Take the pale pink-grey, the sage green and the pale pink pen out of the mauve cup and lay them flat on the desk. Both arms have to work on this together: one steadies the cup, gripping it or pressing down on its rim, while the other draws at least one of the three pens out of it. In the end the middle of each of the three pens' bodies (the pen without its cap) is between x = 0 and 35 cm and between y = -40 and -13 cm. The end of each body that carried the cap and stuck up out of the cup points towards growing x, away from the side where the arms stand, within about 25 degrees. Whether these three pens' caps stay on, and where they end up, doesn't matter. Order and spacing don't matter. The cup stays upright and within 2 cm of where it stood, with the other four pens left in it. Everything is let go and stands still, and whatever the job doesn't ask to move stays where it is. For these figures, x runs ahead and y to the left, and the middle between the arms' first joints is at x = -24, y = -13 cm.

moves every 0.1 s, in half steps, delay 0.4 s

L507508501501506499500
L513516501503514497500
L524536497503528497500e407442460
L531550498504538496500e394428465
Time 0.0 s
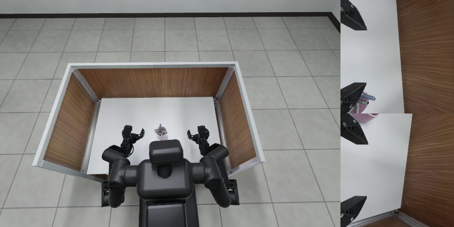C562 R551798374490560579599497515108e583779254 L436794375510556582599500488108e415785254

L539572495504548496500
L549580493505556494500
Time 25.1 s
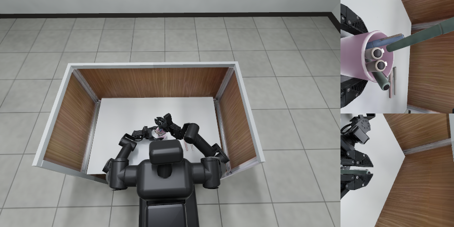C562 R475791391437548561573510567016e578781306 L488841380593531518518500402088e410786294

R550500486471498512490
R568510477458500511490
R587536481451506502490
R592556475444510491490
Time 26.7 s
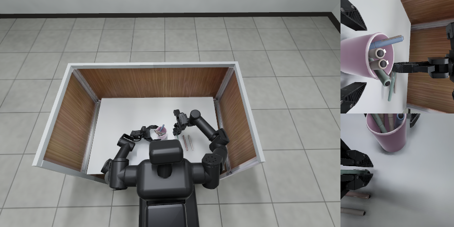C562 R515839375486598489596516524016e576764332 L484840379594531517518500402108e407785292

R500504503e508478515 L440460489
R509498505 L448462492
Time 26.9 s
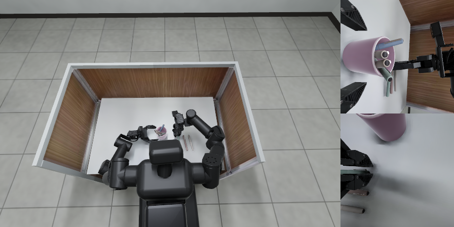C562 R517845375496599485597508523016e571762335 L478837378594531517518500402108e404783290

R506498502 L464472492
L476482494
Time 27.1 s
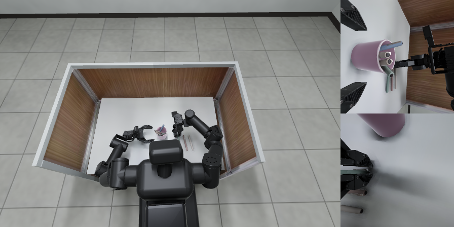C562 R517848375498599484597506522016e569762336 L470833377594531517518500402108e399781288

L490492496
Re505490507 L496498499
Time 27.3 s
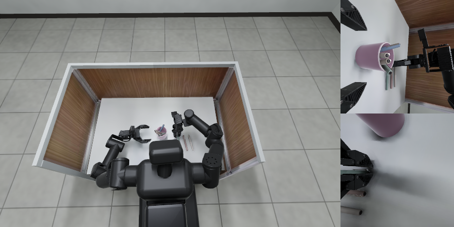C562 R517848375499599485597505522016e570760337 L463828375594531517518500402108e394778285

Re503490505
hold
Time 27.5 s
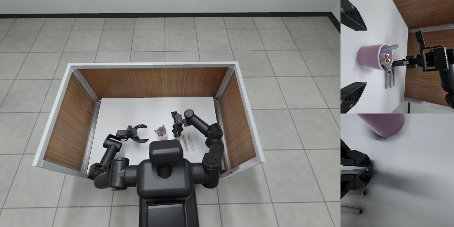C562 R517848375499599485597505522016e570760338 L461826375593531517518500402108e392777284

hold
hold
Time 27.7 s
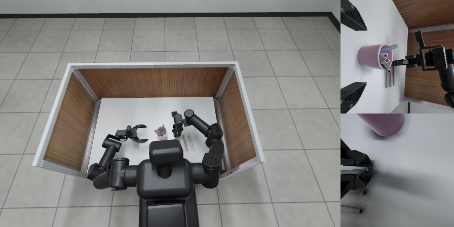C562 R517848375498599484597505522016e570759338 L461826375593531517518500402108e392777284

hold
R499500499499500501514
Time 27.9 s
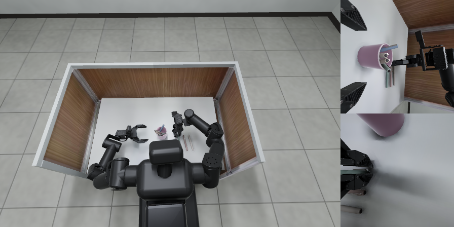C562 R517848376499599485597505522016e571759338 L461826375593531517518500402108e392777284

R497500500499500501514
R500498503500500500512
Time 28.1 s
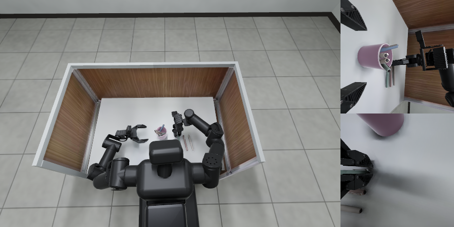C562 R518848376499599485597505522016e571759338 L461826375593531517518500402108e391777284

R499498501500500500505
R499490499
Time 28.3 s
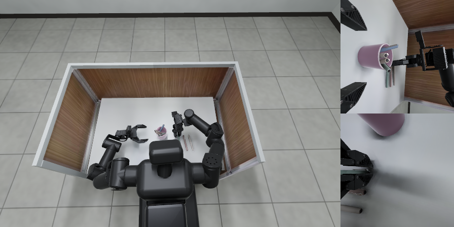C562 R517848375498599484597505522017e571759338 L460826375593531517518500402108e391777284

R499484499e515482508
R501466496504500501500e536476502
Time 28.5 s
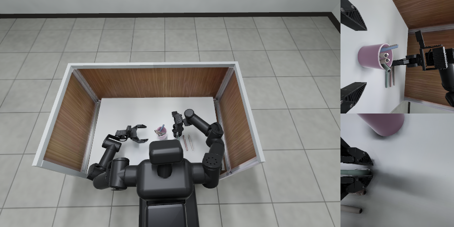C562 R518848375498599484597505522028e570759338 L460826375593531517518500402108e391777284

R505448494510500501500
R505426483516500500500
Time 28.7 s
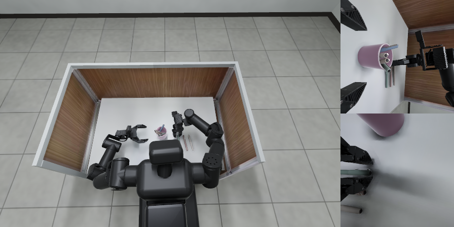C562 R517847375498599484597505522029e571758339 L460826375593531518518500402108e391777284

R501412472517500502500
R499414467517500505500e570460482
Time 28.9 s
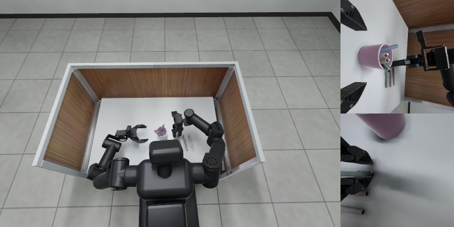C562 R517845375498599484597506522029e573757339 L460826375593531518518500402108e391777284

R500424470519502503500e563454486
R503444481516500500500
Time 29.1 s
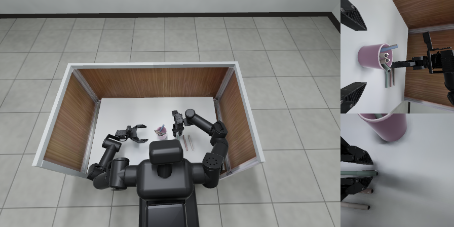C562 R517839374498599489598504522029e578755337 L460826375593531518518500402108e391777284

R502462486510498501500
R504482496
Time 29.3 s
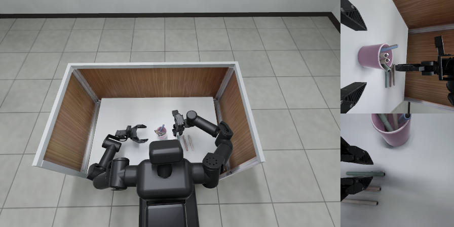C562 R517830371497600495598504521029e585753335 L460826375593531518518500402108e391777284

R501494501e505484507
Re502484507
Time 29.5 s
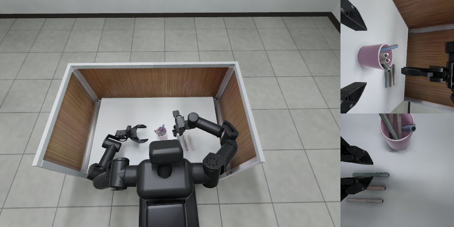C562 R517823368496600501598503521029e591749333 L460826375593531518518500402108e391777284

hold
hold
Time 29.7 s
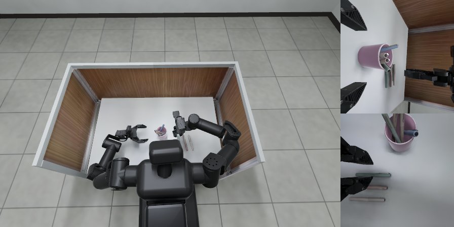C562 R517820367496600504598503521029e593747333 L460826375593531518518500402108e391777284

hold
hold
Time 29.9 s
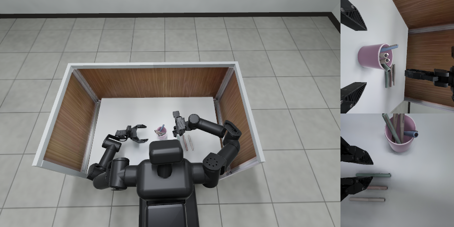C562 R517819367496600505598503521029e594746333 L460826375593531518518500402108e391777284

hold
hold
